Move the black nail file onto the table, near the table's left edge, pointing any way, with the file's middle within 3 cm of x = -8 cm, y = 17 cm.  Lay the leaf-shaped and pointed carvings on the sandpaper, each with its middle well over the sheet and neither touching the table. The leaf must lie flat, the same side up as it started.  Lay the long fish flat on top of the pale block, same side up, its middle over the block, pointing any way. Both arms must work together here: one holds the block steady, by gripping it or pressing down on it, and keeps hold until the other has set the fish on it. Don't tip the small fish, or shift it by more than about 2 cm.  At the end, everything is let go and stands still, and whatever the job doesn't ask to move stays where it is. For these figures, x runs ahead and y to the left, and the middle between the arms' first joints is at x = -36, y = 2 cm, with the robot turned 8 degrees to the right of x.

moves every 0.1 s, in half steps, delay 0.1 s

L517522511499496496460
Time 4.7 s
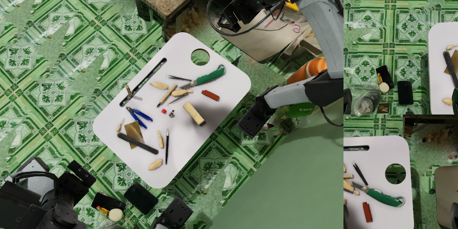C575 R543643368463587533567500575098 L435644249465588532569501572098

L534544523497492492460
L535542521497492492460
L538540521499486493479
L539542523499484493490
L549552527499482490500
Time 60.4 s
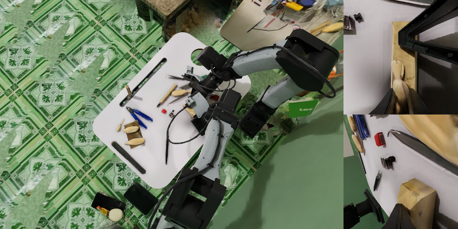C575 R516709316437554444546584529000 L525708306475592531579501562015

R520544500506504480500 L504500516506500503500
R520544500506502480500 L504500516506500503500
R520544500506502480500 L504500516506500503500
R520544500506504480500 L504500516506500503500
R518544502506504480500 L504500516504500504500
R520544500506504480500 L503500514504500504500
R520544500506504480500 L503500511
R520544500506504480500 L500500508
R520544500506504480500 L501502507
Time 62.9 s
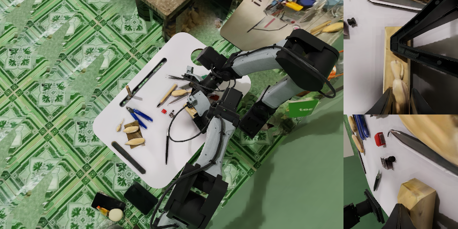C575 R516709316437554444546584529000 L526709308473591533578501562024

R520544500506504480500 L497504494
R520544500506504480500 L497504494
R520544500506504480500 L499504496
R520544500506504480500 L500480503503500497500
R520544500506502480500 L504456510511500494500
R520544500506504480500 L511438494511502494500
R518544502506504480500 L516420473509500494500
R517534503509504483500 L514410452509500494500
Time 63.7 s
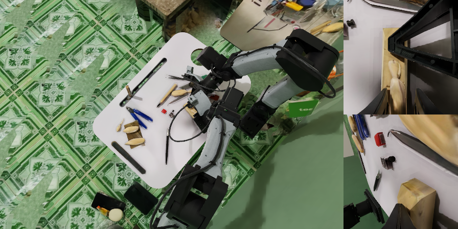C575 R516709316437554444546584529000 L527707307473590533579501562027

R514524503511504489500 L512412443513498493500
R513518504514504492500 L505430445511498494500
R520492509513504490500 L493448431506498497500
R525466511510502490500 L485462419
R515464513510500496500 L485474433
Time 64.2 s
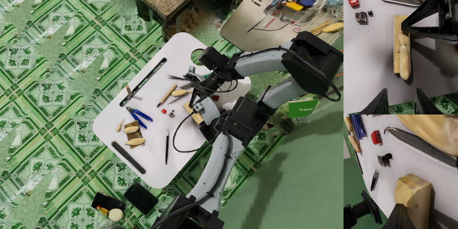C575 R520709315439558446551581529000 L530693297476589538580496560027

R508450534514498509500 L488472442
R522448540511496509500 L485474439
R539450548513496510500 L483476438
R535452550515492516500 L486478449
R527460544517488520500 L486486460
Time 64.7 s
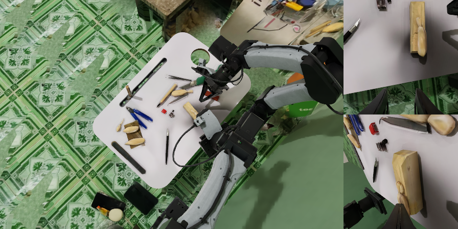C575 R528701321441561448558577525000 L529687286476589538580496560027

R521468538517486520500 L486494472
R518476533514486517500 L486498480
R517482528513488516500 L486500483
R513486524513490513500 L487500484
R507488518511490511500 L487500484
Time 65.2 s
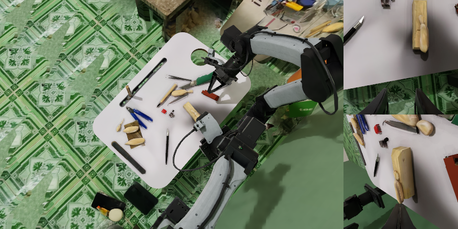C575 R535697327439560449554579529000 L529686284476589538579495561027

R506490517508492509500 L487498484
R507490516506492506500 L487498484
R508490517506494506500 L487500484
R508492517507494504500 L487498484
R510492518507494504500 L487498484
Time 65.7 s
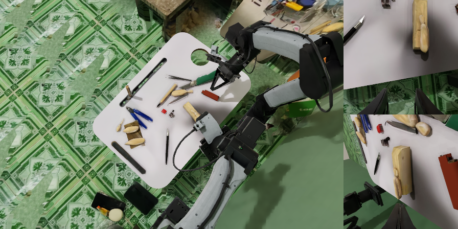C575 R537695328438559448551580530000 L529686284476589538579495561027

R506494514506494503500 L487498484
R503498511506494503500 L487498484
R500498508504494501500 L487500484
R500498506 L492498489
R499498507 L493500493
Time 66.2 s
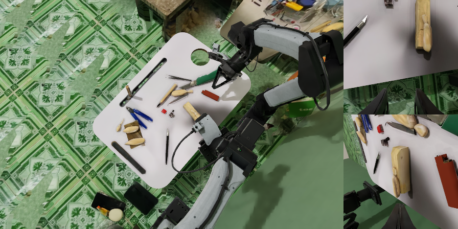C575 R538695330438559449550581532000 L528686283476589538579495561027

R499498507 L494502494
R499496507 L494502494
R499496507 L496500496
R499496507 L494500494
R499498504 L496500496
R499498504 L496500496
R499498504 L496500496
R499498504 L496500496
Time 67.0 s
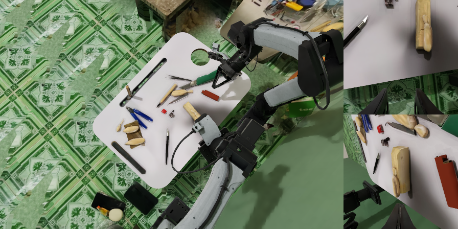C575 R538695330438559449550580533000 L528686283476589538579495561027

R499498504 L496500496
L496500496
L497500497
hold
hold
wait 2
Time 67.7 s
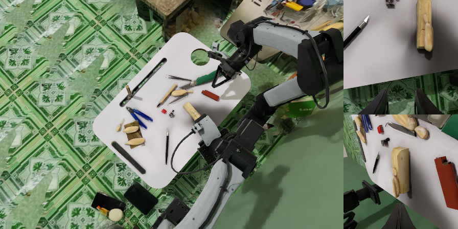C575 R538694331438559448549580534000 L528686282476589538579495561027

hold
hold
hold
hold
hold
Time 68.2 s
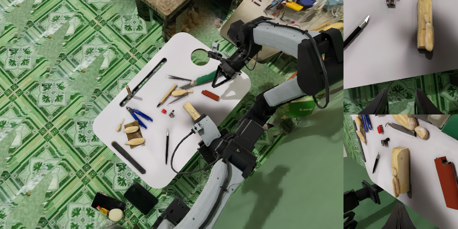C575 R538694331438560448549580534000 L528686282476589538579495561027

hold
hold
hold
hold
hold
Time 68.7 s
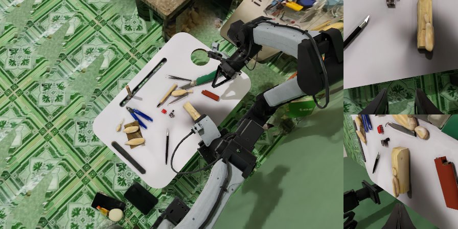C575 R538694331438560448549580534000 L528686282476589538579495561028

hold
hold
hold
hold
hold
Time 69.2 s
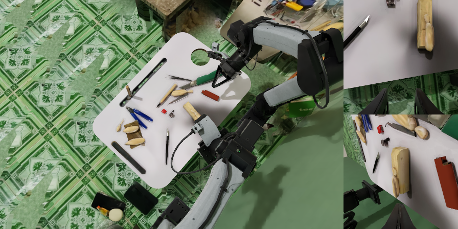C575 R538694331438560448549580534000 L528686282476589538579495561028

done
